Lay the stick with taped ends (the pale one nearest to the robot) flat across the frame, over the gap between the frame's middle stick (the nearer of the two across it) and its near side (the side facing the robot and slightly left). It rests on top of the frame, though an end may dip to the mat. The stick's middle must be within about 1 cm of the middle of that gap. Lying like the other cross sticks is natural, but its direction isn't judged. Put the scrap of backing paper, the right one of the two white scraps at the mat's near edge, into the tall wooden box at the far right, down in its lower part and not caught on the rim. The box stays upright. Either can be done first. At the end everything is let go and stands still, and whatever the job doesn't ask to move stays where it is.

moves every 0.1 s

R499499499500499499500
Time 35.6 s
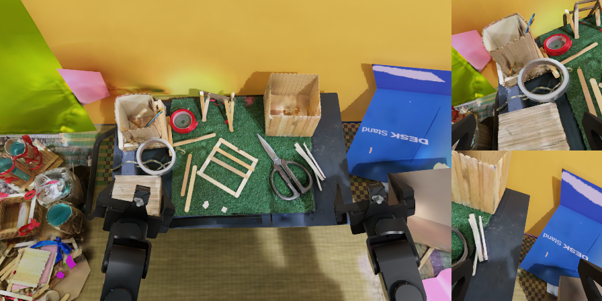C564 R573679319499533594595470512099e595676200 L458682319499536593594531489099e438676200

R498499498499497497500
R494497495498494494494
R493493494498491491494
R488491493496488490490
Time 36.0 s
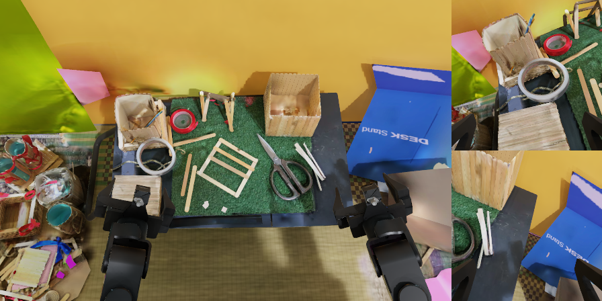C564 R572679318495536593592465519093e598675200 L458682319499535593594531489099e438676200

R484492493493487490493
R479490497492486493489
R477486502492486495493
R477488504491487495490
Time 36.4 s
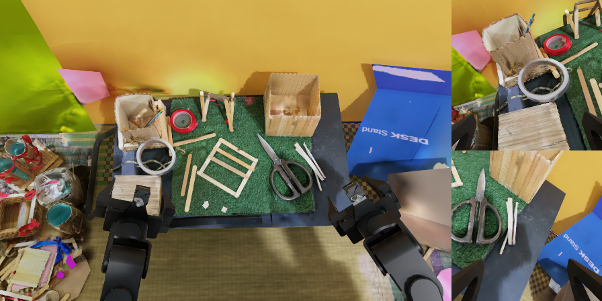C564 R563679315482554582581461544077e606671208 L458682319499535593594531489099e438676200

R476492504489487497494
R475494505488488498490
R477496506487489498494
R474501506485492499490
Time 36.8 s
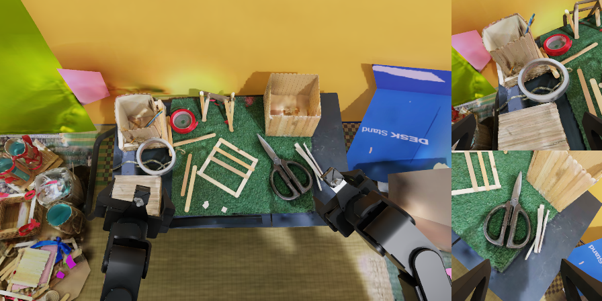C564 R553677315471570566571470563064e606670221 L458682319499535593594531489099e438676200

R471504506484494499493
R461505504484498501488
R457505502485501501492
R467503500490500502500
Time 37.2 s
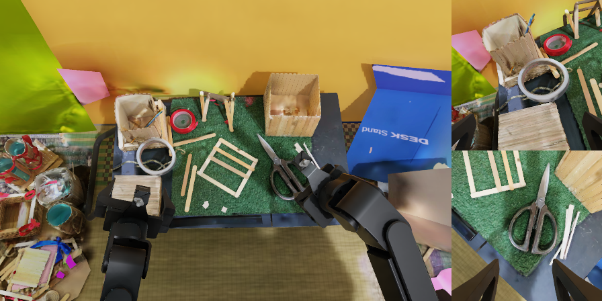C564 R542679316472582550570482569050e598671232 L458682319499535593594531489099e438676200

R470503500491504501494e480500519
R469506498488510499494e473501520
R472503499493504499500
R467501497494505501496
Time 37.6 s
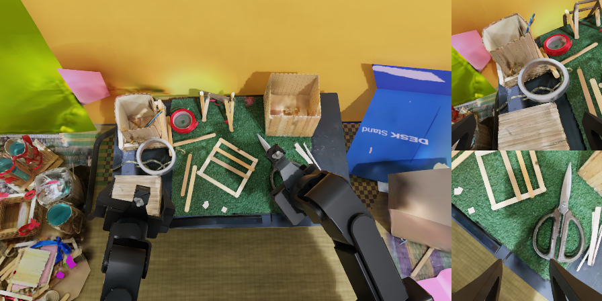C564 R531680315475588541576492564044e588672238 L458682319499535593594531489099e438676200

R473505497492513498500
R464505496492514500493e520463559
R470504496494508493500
R483509498494512492495
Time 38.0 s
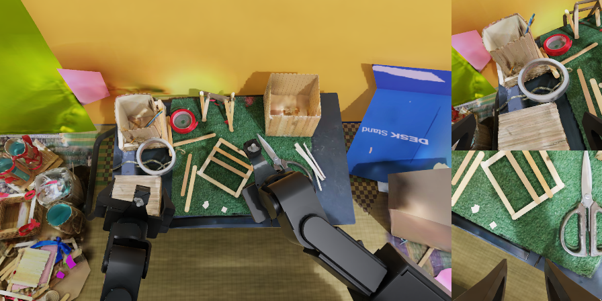C564 R519682313485593534591499543034e589659259 L458682319499535593594531489099e438676200

R478512495493512493500
R476514493492511494495e475462545
R474510497494510495500
R474512497494510497495
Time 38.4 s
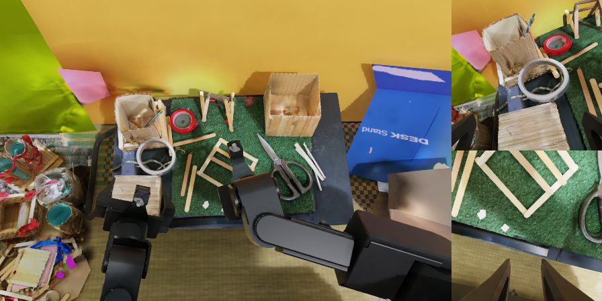C564 R511686311494596527596498527029e582646275 L458682319499535593594531489099e438676200

R478516496494510497500
R483520498494510496500e469492510
R485519501494509497500e471493508
R490518504497507497500
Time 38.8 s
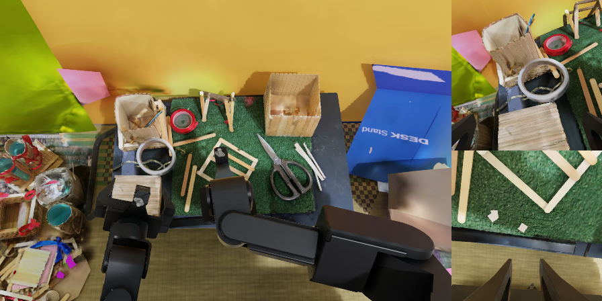C564 R503693310500598518599497512026e570644278 L458682319499535593594531489099e438676200

R493518502498505498500
R496518499497504499500
R497515495496502499500e493495504
R498512496e495492506
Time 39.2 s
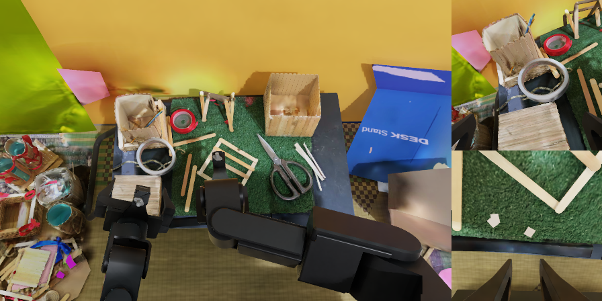C564 R501700309502599514600497508026e566645278 L458682319499535593594531489099e438676200

R500505504502499498500
R500505505
R499507501
R498509499e496497503
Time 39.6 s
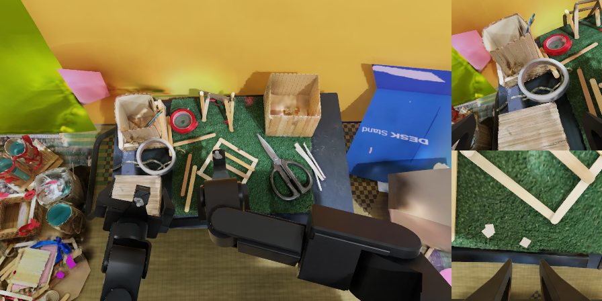C564 R502702311502599517600496507026e565644279 L458682319499535593594531489099e438676200

R497511496e495497502
R499506500
R499501502
R498500501
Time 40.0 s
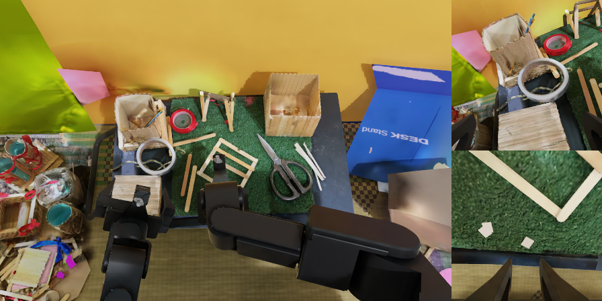C564 R502704310503599515600496507026e565644279 L458682319499535593594531489099e438676200

R498499501
R498499500
R498499500
R497499500
R497499500
R498499500
R498499500
R498499500
R498499500
R498499500
R498499501
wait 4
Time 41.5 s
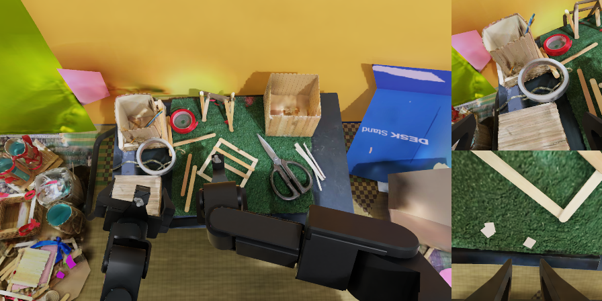C564 R501704310503599516600496507026e564644279 L458682319499535593594531489099e438676200

hold
hold
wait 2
R500503500
R501505500
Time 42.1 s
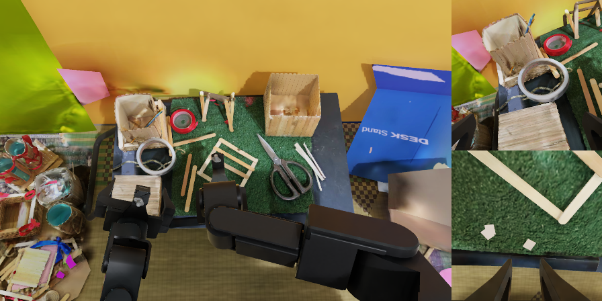C564 R501704311503599516600496507026e564644279 L458682319499535593594531489099e438676200

R502507499
R502508497
R503510496
R503511494
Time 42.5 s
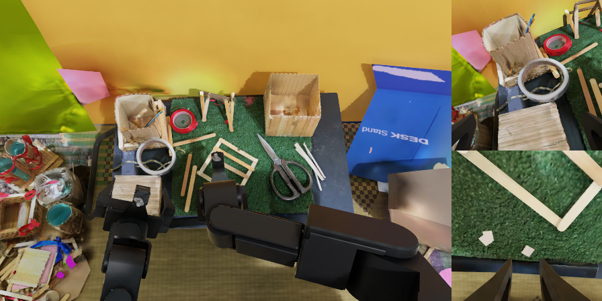C564 R501705312503598518600495508026e564644279 L458682319499535593594531489099e438676200

R503512494497502500500e500503497
R502512495e500503498
R502508498
R501507497
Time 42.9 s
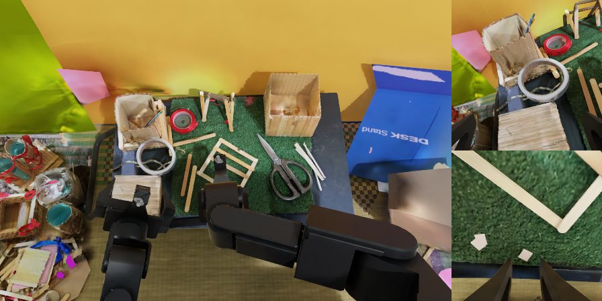C564 R502708312503599516600495507026e564644278 L458682319499535593594531489099e438676200

R500507496
R500508495
R500508494
R500509493
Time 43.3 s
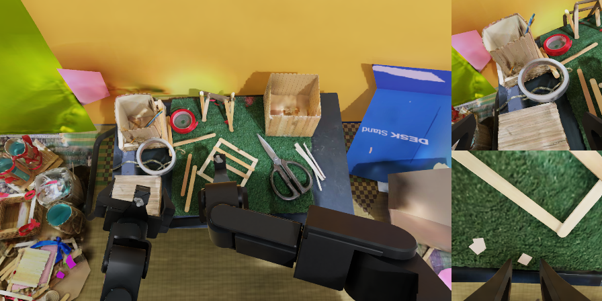C564 R502709313504598517600495507026e564644278 L458682319499535593594531489099e438676200

R500509493
R500509493
R499509494
R500500500500500500500
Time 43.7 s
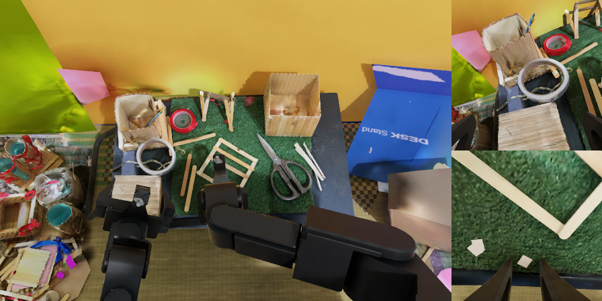C564 R502709313504598518600495507026e564645278 L458682319499535593594531489099e438676200

R500500500
hold
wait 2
R500501500500500500495
R500501500500500500495
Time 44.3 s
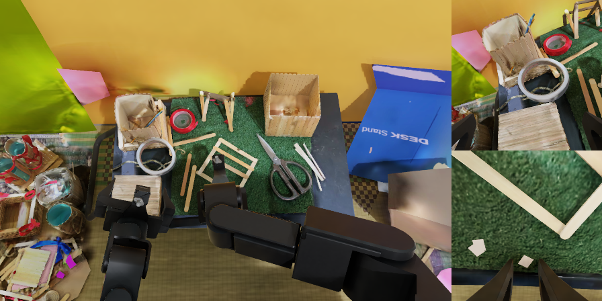C564 R502709313504598517600495507022e563645278 L458682319499535593594531489099e438676200

R501501499500500500495
R501501499500500500495
R501501499500500500495
R501501499500500500495
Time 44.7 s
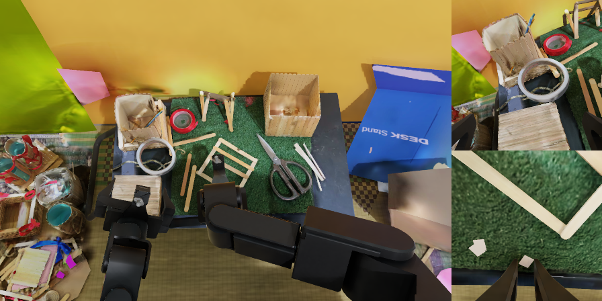C564 R502709313504598517600495507014e563645278 L458682319499535593594531489099e438676200

R501501499500500500495
R501501499500500500495
R501501499500500500495
R501501499500500500495
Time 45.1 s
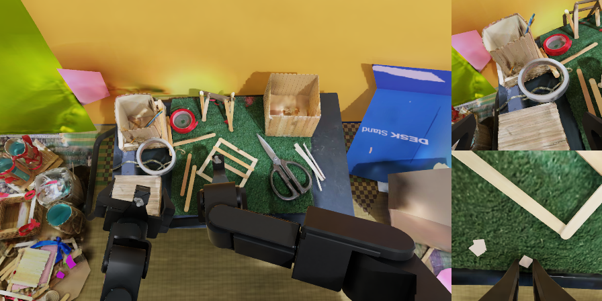C564 R502709313504598517600495507012e563645278 L458682319499535593594531489099e438676200

R501500500500500500509
hold
hold
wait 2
R501495499
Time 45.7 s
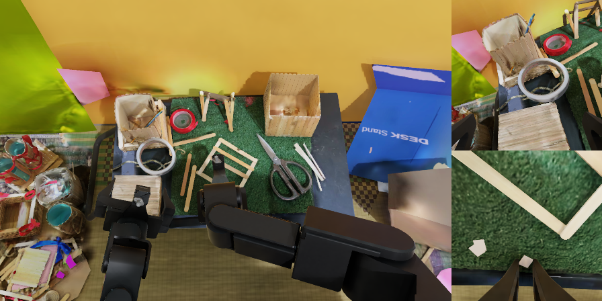C564 R502709313504598517600495507013e563644278 L458682319499535593594531489099e438676200

R500489498
R499473499
R501459503
R510448517504499501500
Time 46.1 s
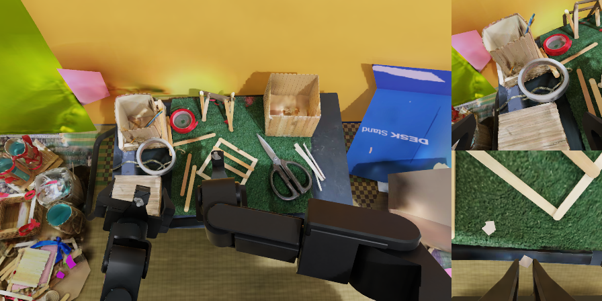C564 R501699311504599516600495507013e565639282 L458682319499535593594531489099e438676200

R517446523505500501500
R525451530505501501500
R528456534505501500500
R531461537504502501500e527459515
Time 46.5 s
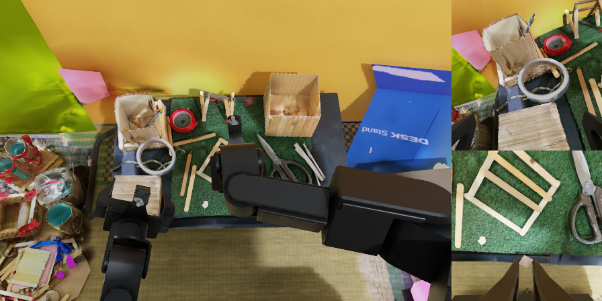C564 R510681322503598520600496505013e573625289 L458682319499535593594531489099e438676200

R531461540504502501500e527458513
R531464540506502499500
R526477532504502500500
R524486527
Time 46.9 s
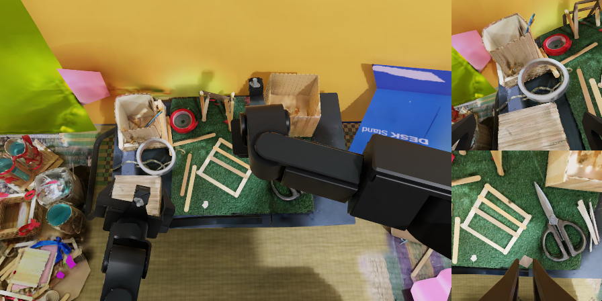C564 R519670335502596526600496506013e581614292 L458682319499535593594531489099e438676200

R520490520500503500500e511482503
R522487525502504501500e511479503
R524486530503502499500
R530489531501504499500
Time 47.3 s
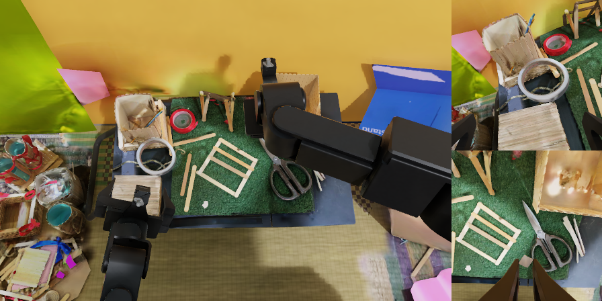C564 R524666343501596528600497506013e584609293 L458682319499535593594531489099e438676200

R525492524501505500500
R523493525501504501500
R522495529501502501500
R529494535502504500500
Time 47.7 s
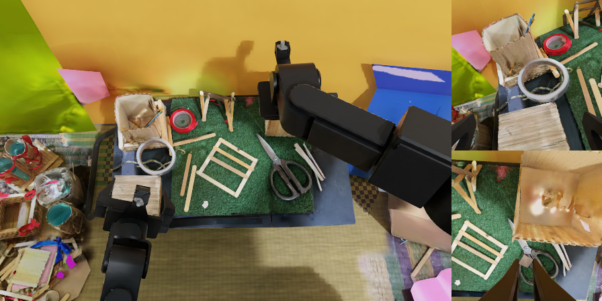C564 R532665354502596530600496505013e586607292 L458682319499535593594531489099e438676200

R524494525501505500500
R520506522500505501500
R515518523
R517524523500504501500
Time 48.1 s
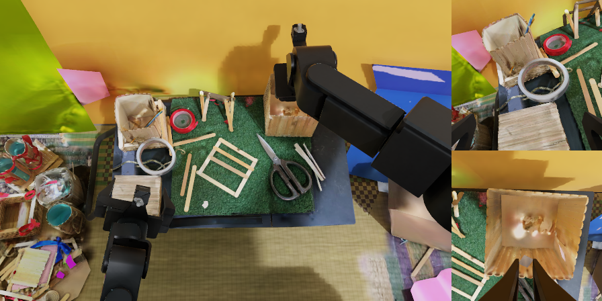C564 R540666365503594533600496502013e586607293 L458682319499535593594531489099e438676200

R508534514498503501500
R500540508497501501500
R498532504497502501500
R500527503497503501500
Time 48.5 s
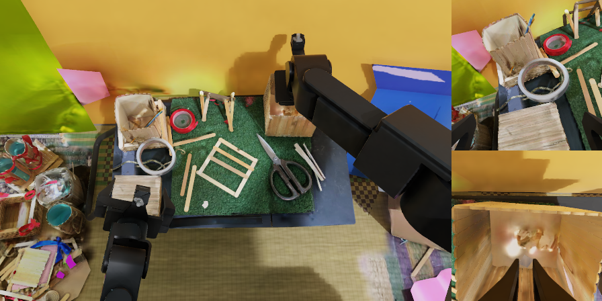C564 R541678369503595532600496501013e580611293 L458682319499535593594531489099e438676200

R501523505
R500523503
R499518499
R498515499
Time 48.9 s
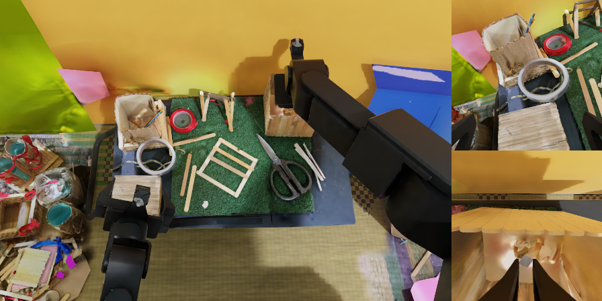C564 R542684371504595532600496500013e576613293 L458682319499535593594531489099e438676200

R497513500
R497514499
R496515498
R497512498
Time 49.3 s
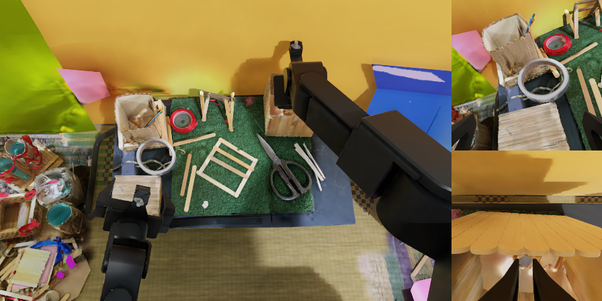C564 R542687372504595532600496500013e573614293 L458682319499535593594531489099e438676200

R497511498
R497511499
R497513498
R497511497
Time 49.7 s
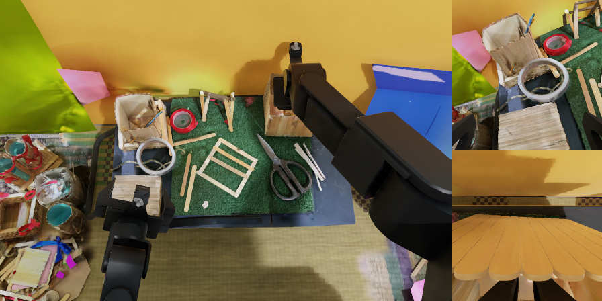C564 R543689373504595532600496500013e570615293 L458682319499535593594531489099e438676200

R496508496
R496505497
R495505497
R495505497
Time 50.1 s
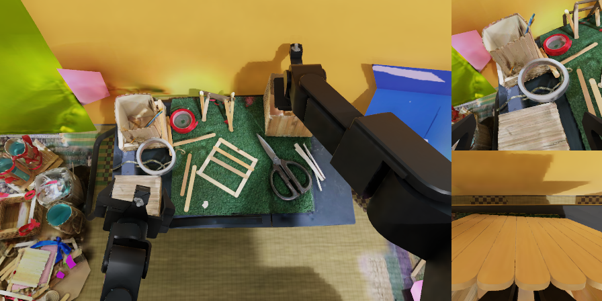C564 R543690373504595531600495500013e570615293 L458682319499535593594531489099e438676200

R495505497
R495505496
R495504496
R494504496
R495505497
R495505497
R494504496
R494504496
R494504496
R495504497
R495504497
R495504496
R494504496
R495504497
R495504497
R495504496
R494504496
R495504497
R495504497
R495504496
R494504496
R494504497499500502514 L501499499500501501500
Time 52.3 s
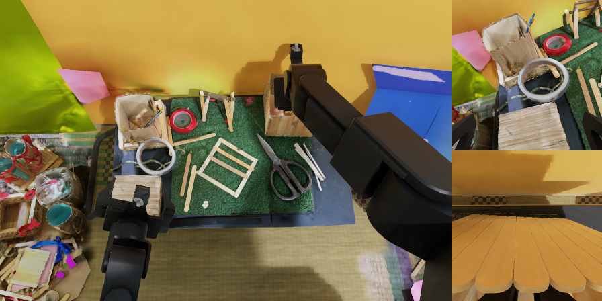C564 R543690373504595531600495500015e569615293 L458682319499535593594531489099e437676200

R495504497499500502510 L502499498499503503500
R495504496 L504496496498506506494
R495504496 L504492494498508509494
R495504497 L506488494495510509487
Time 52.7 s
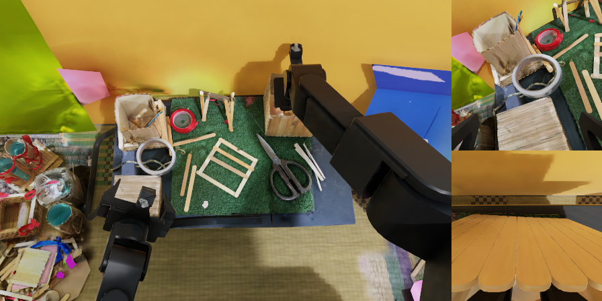C564 R543690373504595531600496500023e569615293 L460683317503542591590537479091e433675201

R496505496 L510488494491512507490
R496503496 L510485501490511502486
R495500495 L507482508489508499491
R495495493 L506484510488505497487
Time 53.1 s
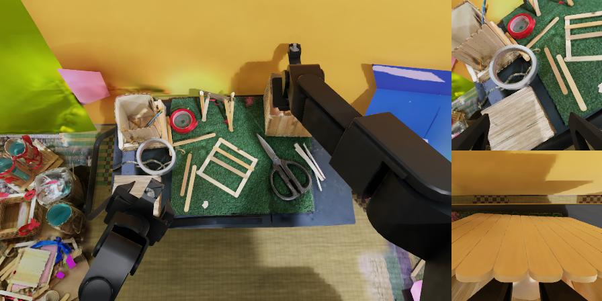C564 R541689372504595531600496500023e570615293 L465682315515560578586531460071e427672208

R495489493 L505488511487502496492
R501482493 L504493510486500495489
R502477493 L505497511485499494493
R497467493 L506502508484497495489
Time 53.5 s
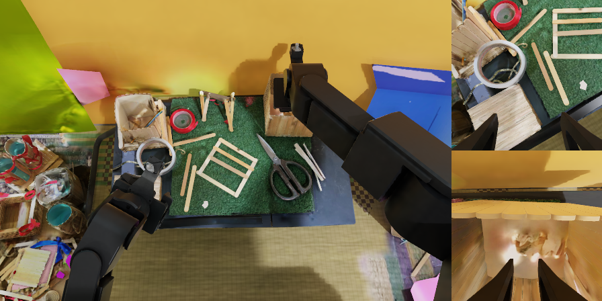C564 R541684368503596529600497498023e577614292 L467680317520576562587516454056e428671219

R495459493502498501500 L510502508484495496493
R495456493503497500528 L513503505486495496489
R498458491502497500528 L514503505487495497493e509498524
R499468492502498500516 L512504502490496498500e501495519
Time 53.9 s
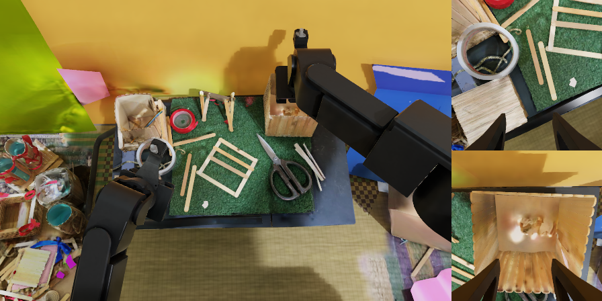C564 R540669365502595530600498499049e585608292 L470681318518586548592503460043e432671228

R506472490 L512504501490496501494
R513473484 L512507497486493502494
R520478485 L517507500487492502492
R522484488 L509507499487496507495e451446557
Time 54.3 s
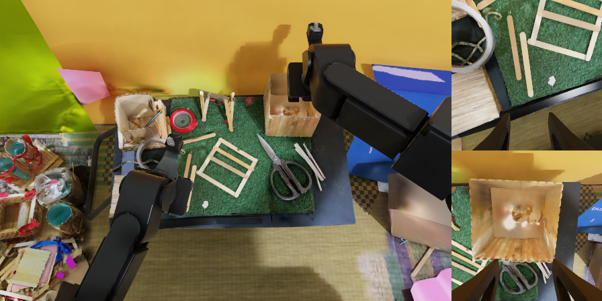C564 R545662360502595531600498499050e593604291 L478684316517593534595494470035e428665238

R516492489 L497512500489495509493e466452549
R512495490 L502516501490495508500
R507497494 L507524497489496505495
R504499498 L507527499490496504500e509491519
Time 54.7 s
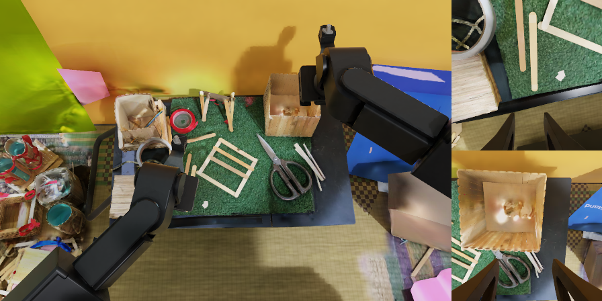C564 R549659357502595531600498500050e600603289 L478691315506598518598498480026e420652253

R503500499 L507517501494497502500e505490517
R502500499 L505513505498499501500
R502500499 L503513505499499501500
R502500499 L503517502497498501500
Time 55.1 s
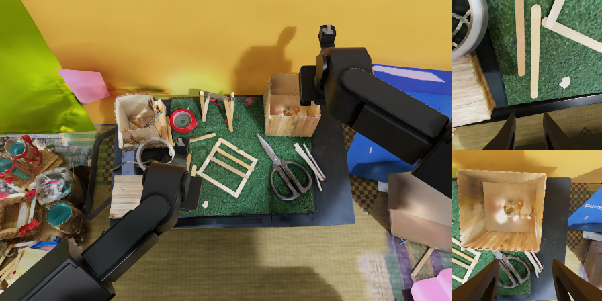C564 R549659357502595531600498500050e600603289 L478696316503599515599499483025e421650257

R502500499e501492501 L505512500e501489513
R502500499e501491501 L504510499e498486514
R503497500 L495505505501501503500
R504495502 L490506506
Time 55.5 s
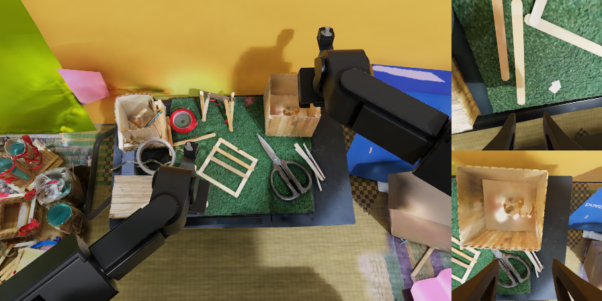C564 R549660356502595531600497500050e600602289 L482700315505599514598498482025e422647260

R503497501 L492509504e497490507
R503497501 L494510502e497489509
R503497501 L490507505500500504500
R503497501 L491505504
